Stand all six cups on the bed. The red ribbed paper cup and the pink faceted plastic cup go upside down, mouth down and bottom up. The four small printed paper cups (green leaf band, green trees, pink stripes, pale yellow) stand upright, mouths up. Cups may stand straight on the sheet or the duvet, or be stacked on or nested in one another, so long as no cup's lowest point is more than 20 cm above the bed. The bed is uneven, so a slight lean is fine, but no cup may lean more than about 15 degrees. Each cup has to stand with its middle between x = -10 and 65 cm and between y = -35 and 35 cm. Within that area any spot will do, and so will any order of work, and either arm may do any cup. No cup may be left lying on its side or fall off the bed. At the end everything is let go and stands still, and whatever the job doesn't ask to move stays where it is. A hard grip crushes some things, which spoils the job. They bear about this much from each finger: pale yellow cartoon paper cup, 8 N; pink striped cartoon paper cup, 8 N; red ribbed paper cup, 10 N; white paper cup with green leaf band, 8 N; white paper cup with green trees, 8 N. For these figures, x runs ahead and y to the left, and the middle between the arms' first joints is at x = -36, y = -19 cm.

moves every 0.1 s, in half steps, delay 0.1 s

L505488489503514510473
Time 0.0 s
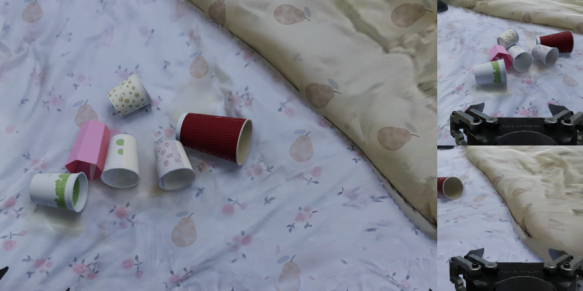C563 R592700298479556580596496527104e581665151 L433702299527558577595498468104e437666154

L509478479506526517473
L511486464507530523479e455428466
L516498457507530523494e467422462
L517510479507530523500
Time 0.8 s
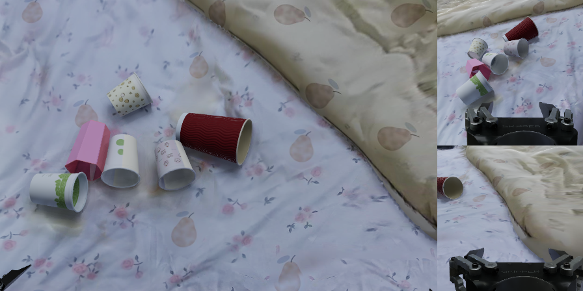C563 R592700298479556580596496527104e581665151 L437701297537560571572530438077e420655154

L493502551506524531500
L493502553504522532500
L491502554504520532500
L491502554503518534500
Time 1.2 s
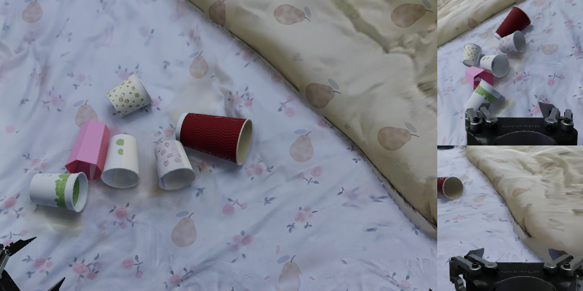C563 R592700298479556580596496527104e581665151 L435702307534566567552546428077e404655166

L491502552499516535500
L493500551495514535500
L491500552493512535500
L491500550491512536500
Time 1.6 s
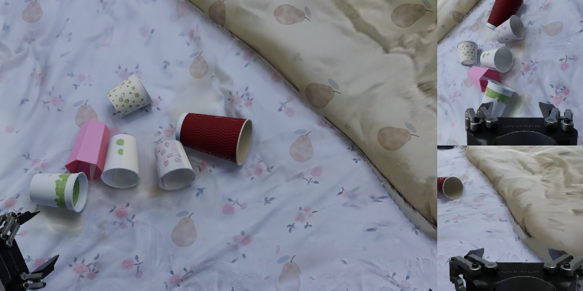C563 R592700298479556580596496527104e581665151 L433703317523575562532555423077e387650184

L491502550489510536500
L488504548487510536500
L488504546487510536500e452402650
L488502530493506523500e480450588
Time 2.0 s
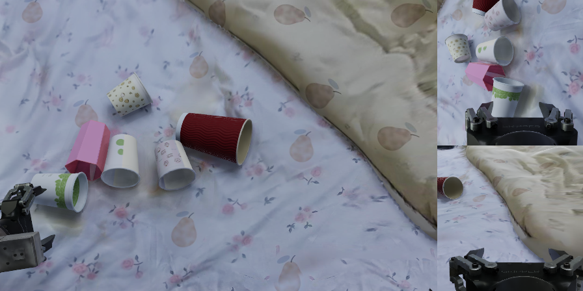C563 R592700298479556580596496527104e581665151 L431704326508584554512553416077e374637210

L490500530493504519500e514560557
L490504532489504522500
L505500538492502515500
L500494526497502510500
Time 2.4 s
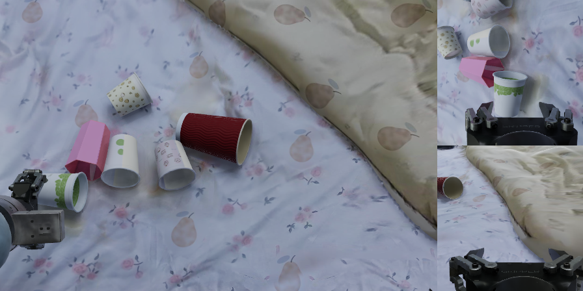C563 R592700298479556580596496527104e581665151 L429706330496588547501547412077e374642225

L500500516495502507500
L496504515493502509500
L498506516495502509500
L498506514495502509500
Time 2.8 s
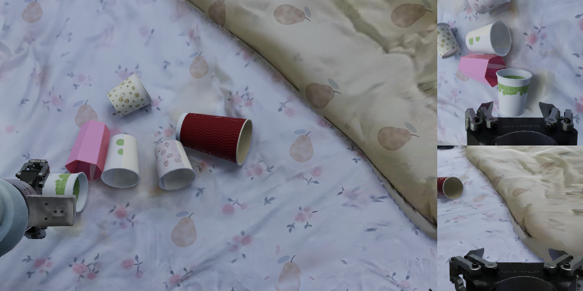C563 R592700298479556580596496527104e581665151 L428707333490590544497543410077e377647233

L498506512495502509500
L498504514495502509500
L497504510495502509500
L499500508
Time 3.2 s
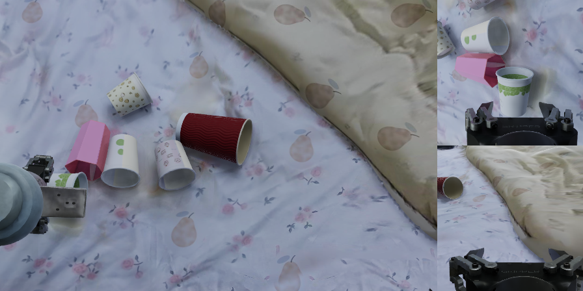C563 R592700298479556580596496527104e581665151 L428708335485590540493539408077e379650238

L501498506
L499498504
hold
hold
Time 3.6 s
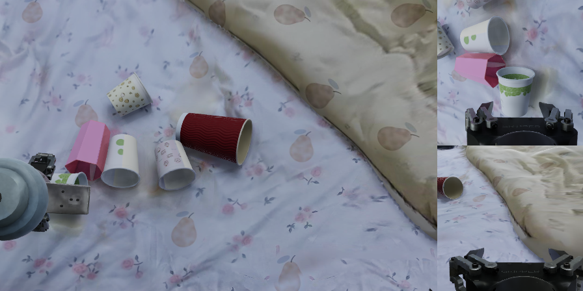C563 R592700298479556580596496527104e581665151 L428708336484591540492539408077e380650240

L497510506
L496522513
L495530511500500498500
L495536509
L497534505
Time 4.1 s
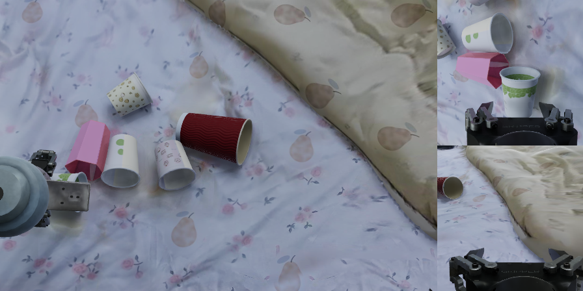C563 R592700298479556580596496527104e581665151 L427711339485590541492540409077e380652240

L499530504
L498526502
L498524500
L498520498
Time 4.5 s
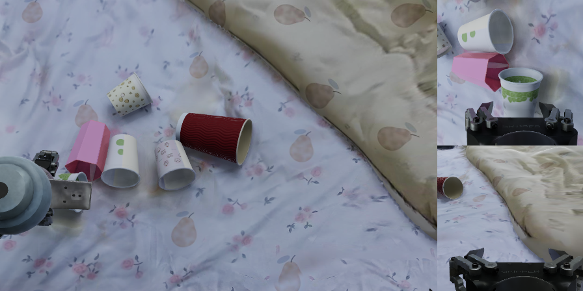C563 R592700298479556580596496527104e581665151 L427716341485590541492540409077e382654240

L498516498
L498516498498500500495
L500518500498500500495
L500518498498500500495
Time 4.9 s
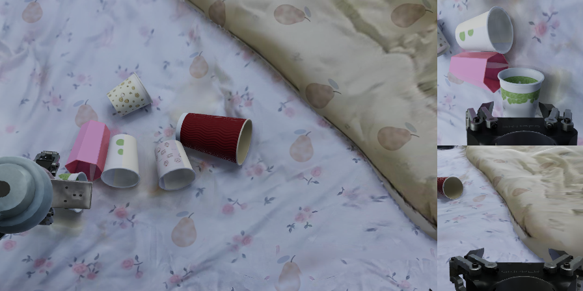C563 R592700298479556580596496527104e581665151 L427718342485590540492540409074e382655240

L500514498500500500495
L499508496500500500495
L499508494498500500495
L499506494498500500495
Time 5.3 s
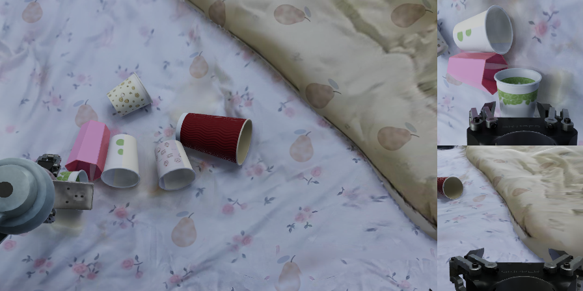C563 R592700298479556580596496527104e581665151 L427719342485590541492540409068e382655240

L499504496498500500495
L499504496498500500495
L500504498500500500495
L500502498500500500495
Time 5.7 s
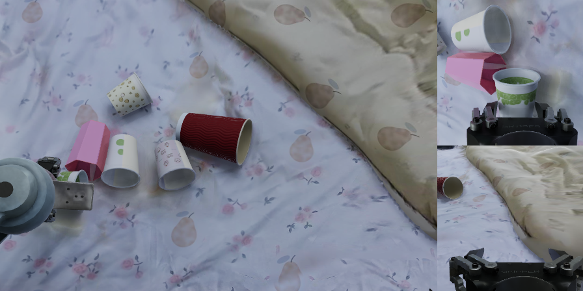C563 R592700298479556580596496527104e581665151 L426719342485590540492539408062e382655240

L500502498500500500495
hold
hold
L501478496503498492495
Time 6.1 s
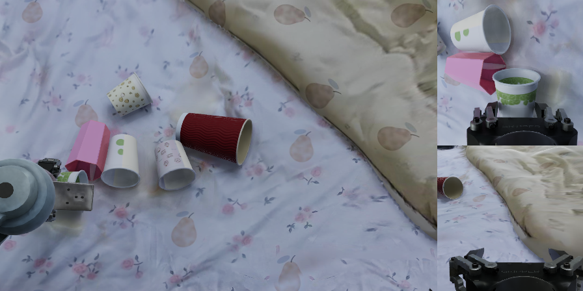C563 R592700298479556580596496527104e581665151 L426720341485590540492539408060e382655240

L503454494506498483508
L501442494511496474500
L503446490511494466500
L494456503509492464500
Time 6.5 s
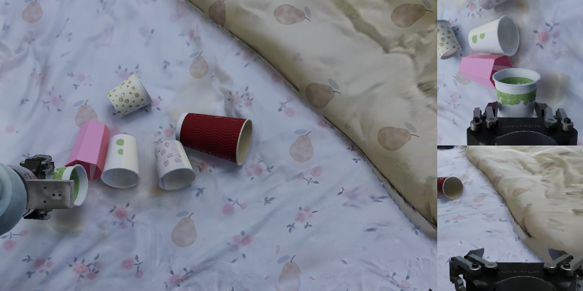C563 R592700298479556580596496527104e581665151 L428712340498590544500544410059e379652233

L489462520510492466500e503514451
L483478539509490464500e518542467
L482492547509488462500
L475498554507484463500
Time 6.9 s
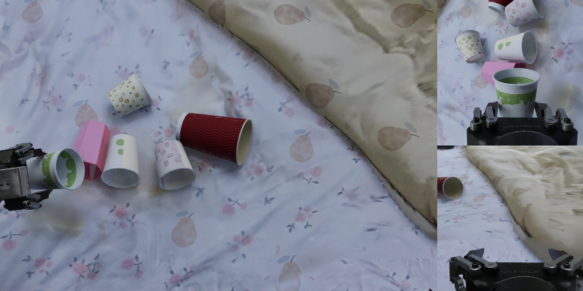C563 R592700298479556580596496527104e581665151 L428705345519584550516548414059e379654225

L477500556505484463500
L478500558505484465500
L478494562507482465500
L478492564508478467500
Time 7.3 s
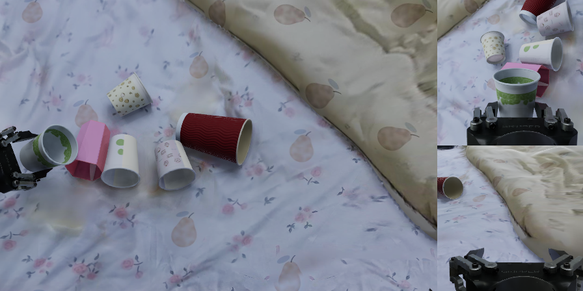C563 R592700298479556580596496527104e581665151 L425706355534576555537544418059e385663225

L480494563508478467500
L482492563508476467500
L478492564506474469500
L480494563506472471500
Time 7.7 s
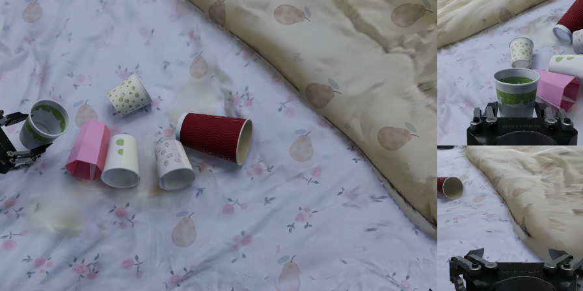C563 R592700298479556580596496527104e581665151 L421706366541565564558536427059e392672228

L481492565508472471500
L484494561508472473500
L482494561509470475500
L484494561509468477500
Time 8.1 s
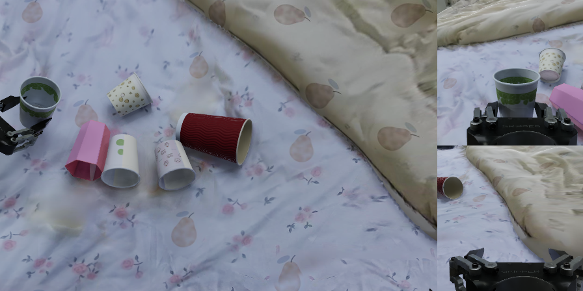C563 R592700298479556580596496527104e581665151 L418706378538554575577526442059e401680233

L484496559511468476500
L486496556511468478500
L486500556511466480500
L488500556513466480500
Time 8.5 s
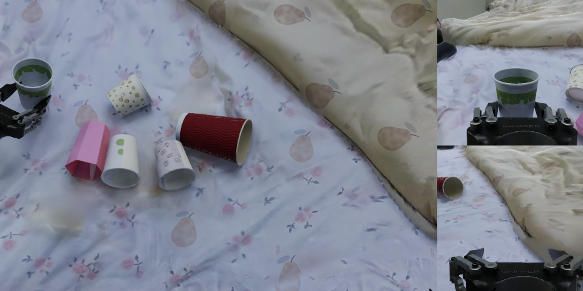C563 R592700298479556580596496527104e581665151 L415707389527543586592517463059e413688236

L487502554513468480500
L486506548514470484500
L490506542512474486500
L494508533511478488500
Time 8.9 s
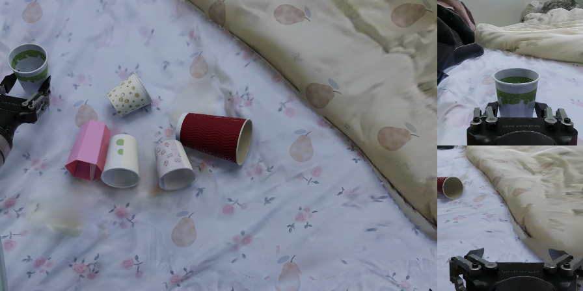C563 R592700298479556580596496527104e581665151 L412709398511533594599508486059e427694240

L493506525507486493500
L496508517504494497500
L494506513504496497500
L495504511
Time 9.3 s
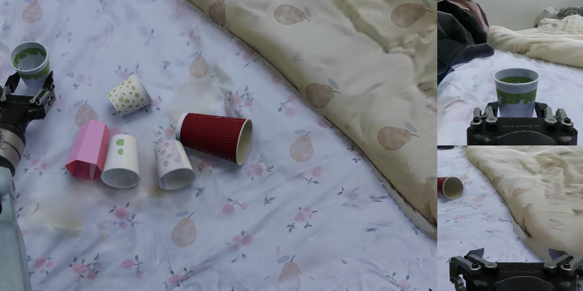C563 R592700298479556580596496527104e581665151 L411712401504529596600504494059e433695243

L497504510502496498500e490496503
L496502513e488496504
L502504512502498500500
L499504510
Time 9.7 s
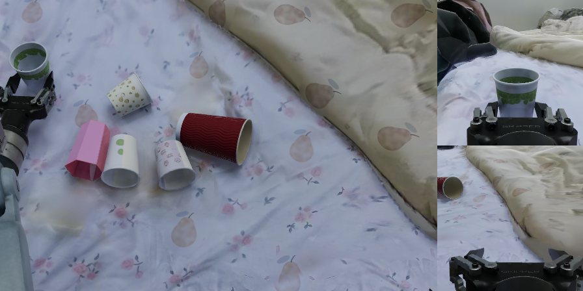C563 R592700298479556580596496527104e581665151 L410715403503528596600503496059e433695243

L501498508
L501496506
L501496506
L501496506
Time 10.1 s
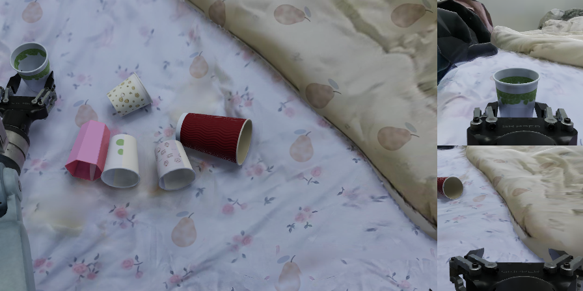C563 R592700298479556580596496527104e581665151 L410715403502528596600503497059e433695244

L503496504
L503496504
L503496504
L501496504
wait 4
L500498500502498500523
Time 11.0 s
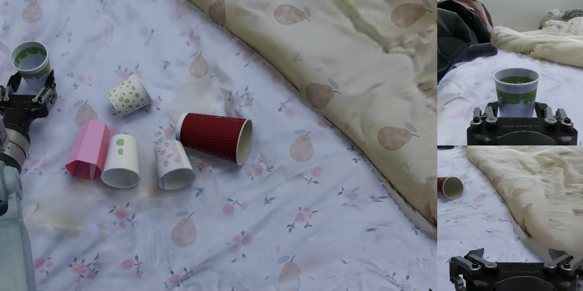C563 R592700298479556580596496527104e581665151 L410715404502528596600503497059e433695244

L500498500500498500523
L501484478500500500517
L498466454500500500505
L494448424e479510424
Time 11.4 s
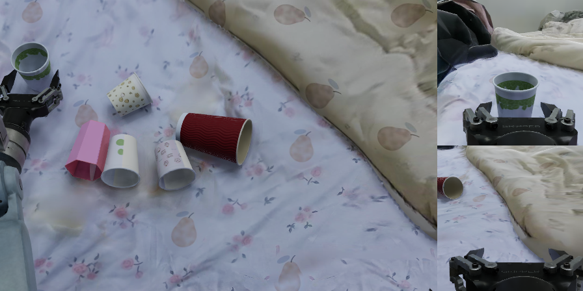C563 R592700298479556580596496527104e581665151 L411712402502528596600502497081e433695242

L495436408e476508410
L496456440
L501486476
L499506494
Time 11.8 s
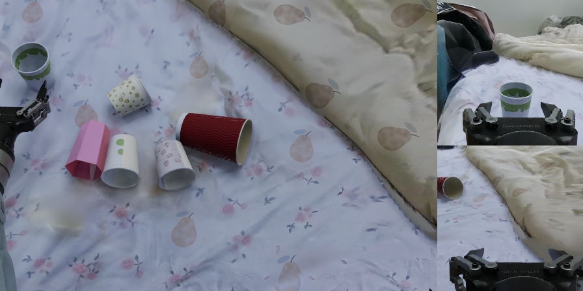C563 R592700298479556580596496527104e581665151 L410702390502527596600502497082e430697230

L499510494
L499508494
L499508494
L499506496
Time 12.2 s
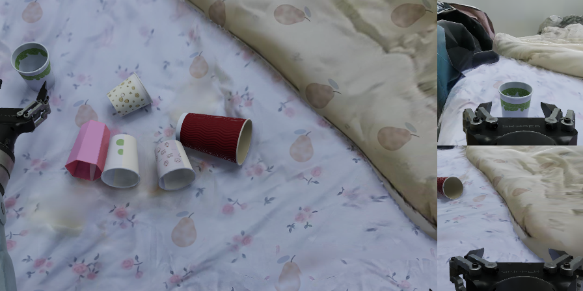C563 R592700298479556580596496527104e581665151 L410702389502527596600502497082e430697230

hold
hold
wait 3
L508486497493510511508
L515474492489522522508
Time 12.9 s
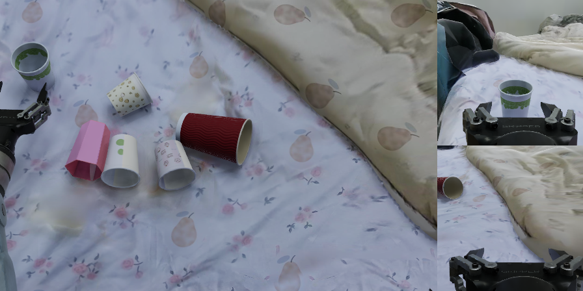C563 R592700298479556580596496527104e581665151 L411703389503529596600503496083e429696230

L523464489487528526506
L532474485485528526500
L539476487487528526495
L537474487487528526495
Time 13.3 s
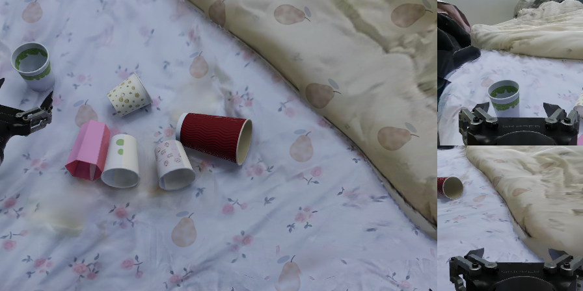C563 R592700298479556580596496527104e581665151 L415700385514540591596518477089e415690230

L537478487487530524495
L537478487489530524495
L537482487491530523495
L538482485491532523495e437440523
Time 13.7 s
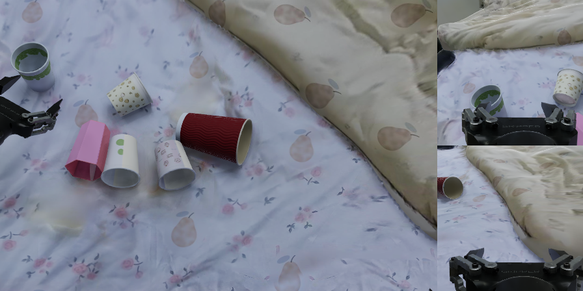C563 R592700298479556580596496527104e581665151 L423697381525551582585530456082e402681232

L538484485491532523500e441436526
L536484485491532523500
L538486485491532523500
L536486485493532523500
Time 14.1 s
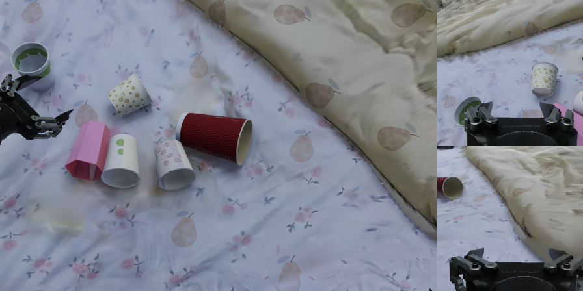C563 R592700298479556580596496527104e581665151 L430696377533562571567538436079e391670236

L536488485495532523500
L534492485495532523500
L534490485495532523500
L534490485497532523500
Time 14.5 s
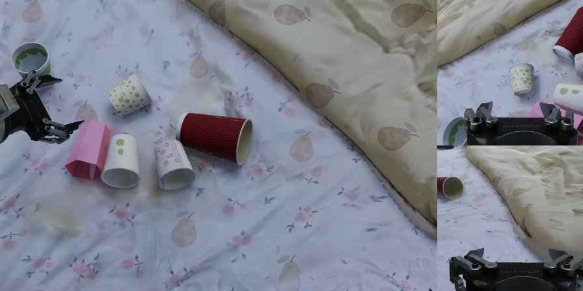C563 R592700298479556580596496527104e581665151 L438695373538571559543543421079e387661243

L535490487499532522500
L534492485499532522500
L534492485499532524500
L534492485499532524500
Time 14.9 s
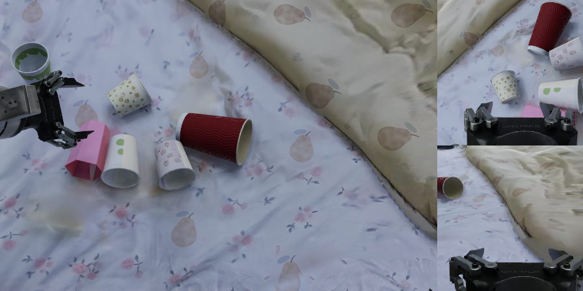C563 R592700298479556580596496527104e581665151 L445695369538578549516546413079e386656249

L538492485501532522500
L538494485503532522500
L538496483503532524500
L540494482503532524500
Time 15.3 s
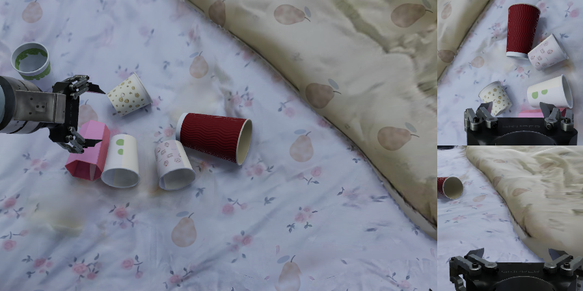C563 R592700298479556580596496527104e581665151 L452696364535585540489546412079e387653256

L540494484506532525500e501468536
L538496485506532525500e501462534
L534498483506532527500
L534500485506530525500
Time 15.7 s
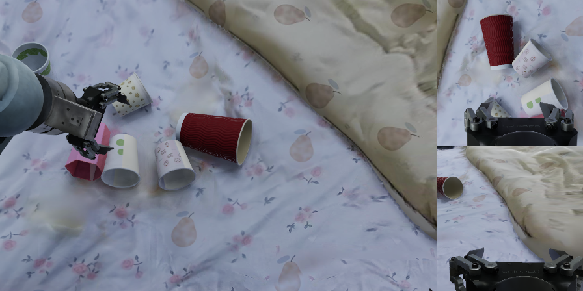C563 R592700298479556580596496527104e581665151 L460696360528589535462544419079e388649262

L540502482508530525500
L536502483508530527500e507466535
L538504483508530527500e507460539
L533502487508528529500
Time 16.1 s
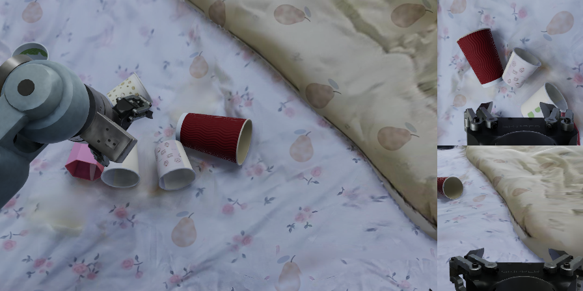C563 R592700298479556580596496527104e581665151 L467698356518592534438538431079e391646269

L534506483508528529500
L536508483508528529500
L532512485508526529500e522462543
L533512487508526529500e523452547
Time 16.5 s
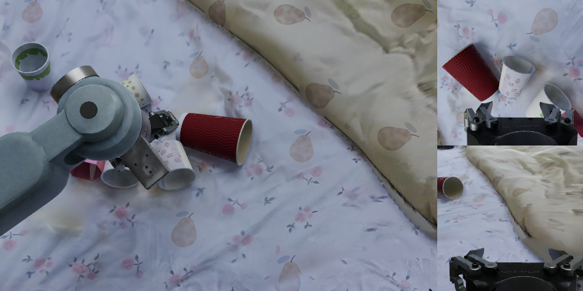C563 R592700298479556580596496527104e581665151 L474701353506593536420526446079e395643276

L514502496507516519500
L514506496506514517500
L510510499507514521500e520468532
L519514491505516520500e523458535
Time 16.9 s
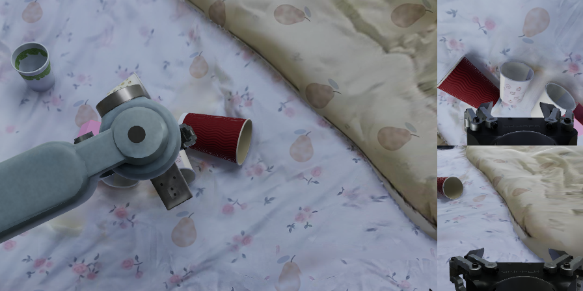C563 R592700298479556580596496527104e581665151 L478704351497592540411515458079e399638282

L506502501504508512500
L501502504503506510500
L501504506506506511500e513464520
L501506506504508512500e515454524
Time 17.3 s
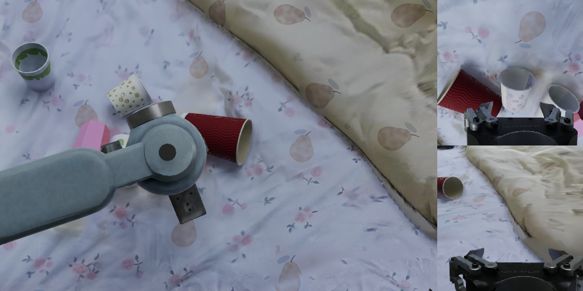C563 R592700298479556580596496527104e581665151 L480706350492590542407508464079e402633287

L497504508504508512500
L497504508504506512500
L499506504504506512500e519464522
L499502506503504508500e515452518
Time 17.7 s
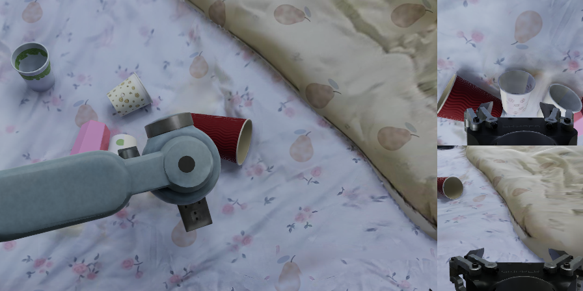C563 R592700298479556580596496527104e581665151 L481709349488589544405502469079e405628290

L493494509
L493492509
L497494506
L497494506
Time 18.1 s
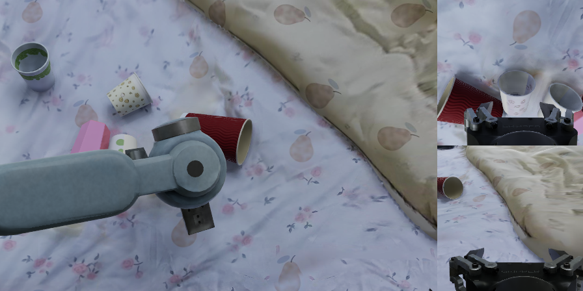C563 R592700298479556580596496527104e581665151 L481709350486588544404500471079e407623292

L497494506
L497496505
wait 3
L497512506
L493526511502500500500
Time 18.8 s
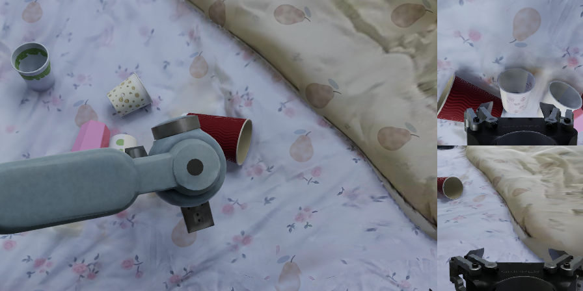C563 R592700298479556580596496527104e581665151 L481709351486588545404500470079e407623292

L493536511
L494544503e511490509
L496530501e512478511
L493516505
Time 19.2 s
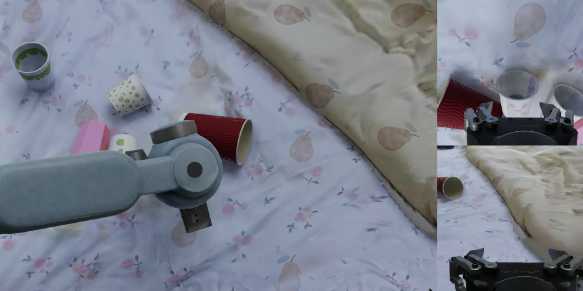C563 R592700298479556580596496527104e581665151 L480715352486588545404500470079e408623293

L497516508
L499520504
L500522500e511494507
L500522498e511490509
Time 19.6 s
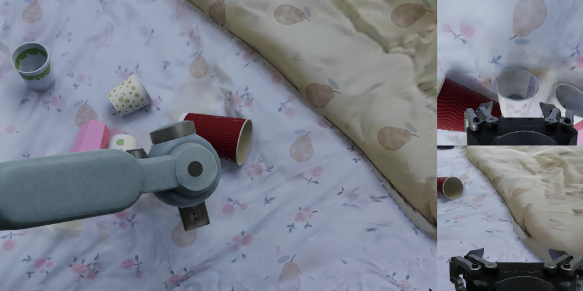C563 R592700298479556580596496527104e581665151 L479718354486588546405500470079e408622294

L498510502
L499508504502498500495
L500510502500500500495
L500514500500500500495e509494507
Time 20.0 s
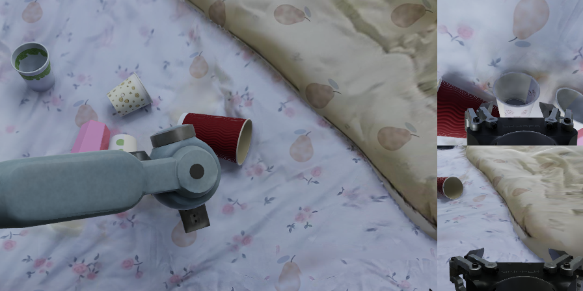C563 R592700298479556580596496527104e581665151 L479720355486588546405501470076e410620295

L502514498498500500495e509494505
L500504498500500502495
L502498502500502500495
L502498500500502500495
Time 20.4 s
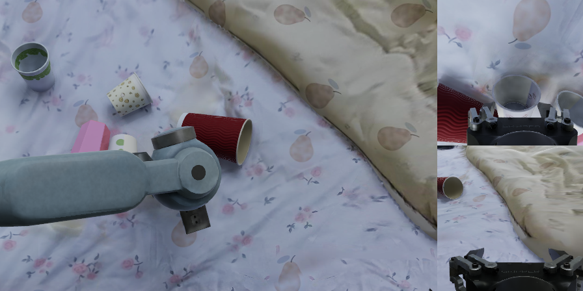C563 R592700298479556580596496527104e581665151 L479722355486588546405500469070e411620295

L502500500500500500495
L502500500500500500495
L502500498500500500495
L500500498500500500495
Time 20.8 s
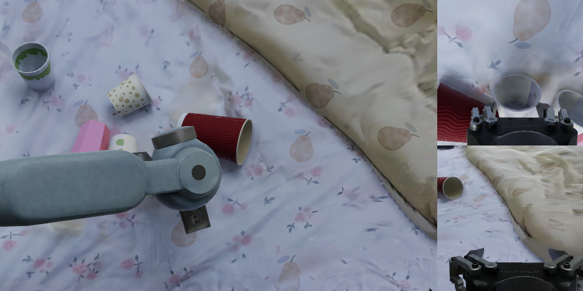C563 R592700298479556580596496527104e581665151 L479722355486588546405500470064e411620295

L500500500500500500495
L500500500500500500495
hold
L502484498495496495495
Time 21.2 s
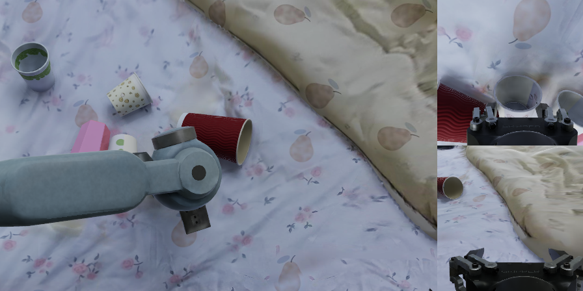C563 R592700298479556580596496527104e581665151 L479722355486588546405500470061e410620295

L502466498488492489508
L502462502483486482500
L503468506481482476500
L502474502478480475500
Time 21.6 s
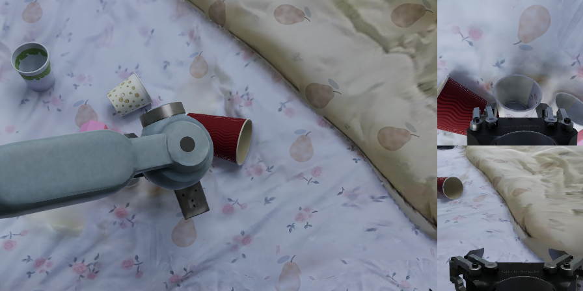C563 R592700298479556580596496527104e581665151 L480717353491593535407505463061e408618293

L504476499476480475500
L509482495477480477500e489494491
L509488493477480477500e489498491
L509492491477480477500
